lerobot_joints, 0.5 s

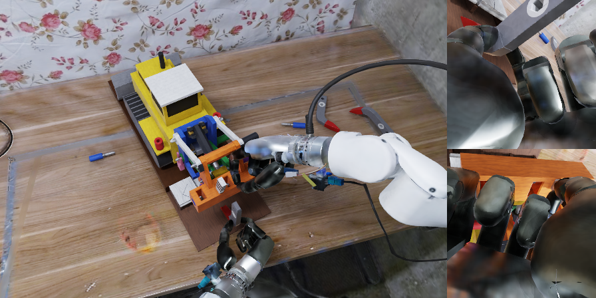R joints -51 -57 -20 -151 -7 -52 38, 407 -38 227, -9 80 -59, -98 2 18, 0, tips 56 -149 234, 55 -156 234, 48 -134 149, 70 -130 139, 78 -143 115. L joints 86 11 26 -114 -159 -2 24, 401 -40 60, 98 -1 -19, 0 -100 6, 10, tips -21 146 234, -23 164 234, -7 147 143, 14 148 139, 24 161 123. Camera 64 92 893, 54 -16 -83, -29 -96 0
{"right_j1.pos": -50.9, "right_j2.pos": -56.8, "right_j3.pos": -19.6, "right_j4.pos": -150.8, "right_j5.pos": -7.2, "right_j6.pos": -52.1, "right_j7.pos": 38.1, "right_grip.pos": 0, "right_thumb_x.pos": 55.7, "right_thumb_y.pos": -149.4, "right_thumb_z.pos": 234.0, "right_index_x.pos": 55.0, "right_index_y.pos": -156.4, "right_index_z.pos": 233.6, "right_middle_x.pos": 48.3, "right_middle_y.pos": -134.0, "right_middle_z.pos": 149.2, "right_ring_x.pos": 70.3, "right_ring_y.pos": -130.1, "right_ring_z.pos": 139.1, "right_little_x.pos": 78.3, "right_little_y.pos": -142.9, "right_little_z.pos": 115.4, "left_j1.pos": 85.7, "left_j2.pos": 11.5, "left_j3.pos": 26.2, "left_j4.pos": -113.6, "left_j5.pos": -158.6, "left_j6.pos": -2.0, "left_j7.pos": 24.1, "left_grip.pos": 11, "left_thumb_x.pos": -21.3, "left_thumb_y.pos": 146.3, "left_thumb_z.pos": 233.8, "left_index_x.pos": -22.7, "left_index_y.pos": 164.4, "left_index_z.pos": 233.9, "left_middle_x.pos": -6.8, "left_middle_y.pos": 147.5, "left_middle_z.pos": 142.7, "left_ring_x.pos": 13.8, "left_ring_y.pos": 148.2, "left_ring_z.pos": 139.1, "left_little_x.pos": 24.2, "left_little_y.pos": 161.2, "left_little_z.pos": 122.7}

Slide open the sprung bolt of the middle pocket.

{"right_j1.pos": -50.9, "right_j2.pos": -56.8, "right_j3.pos": -19.6, "right_j4.pos": -150.8, "right_j5.pos": -7.2, "right_j6.pos": -52.1, "right_j7.pos": 38.1, "right_grip.pos": 0, "right_thumb_x.pos": 55.5, "right_thumb_y.pos": -148.9, "right_thumb_z.pos": 234.4, "right_index_x.pos": 55.0, "right_index_y.pos": -156.6, "right_index_z.pos": 233.7, "right_middle_x.pos": 48.3, "right_middle_y.pos": -134.0, "right_middle_z.pos": 149.1, "right_ring_x.pos": 70.2, "right_ring_y.pos": -130.1, "right_ring_z.pos": 139.0, "right_little_x.pos": 78.3, "right_little_y.pos": -142.9, "right_little_z.pos": 115.4, "left_j1.pos": 83.0, "left_j2.pos": 6.4, "left_j3.pos": 23.4, "left_j4.pos": -111.1, "left_j5.pos": -157.7, "left_j6.pos": -3.6, "left_j7.pos": 28.4, "left_grip.pos": 0, "left_thumb_x.pos": -21.4, "left_thumb_y.pos": 146.1, "left_thumb_z.pos": 234.0, "left_index_x.pos": -22.7, "left_index_y.pos": 164.6, "left_index_z.pos": 234.0, "left_middle_x.pos": -6.8, "left_middle_y.pos": 147.5, "left_middle_z.pos": 142.6, "left_ring_x.pos": 13.8, "left_ring_y.pos": 148.2, "left_ring_z.pos": 139.1, "left_little_x.pos": 24.2, "left_little_y.pos": 161.2, "left_little_z.pos": 122.7}
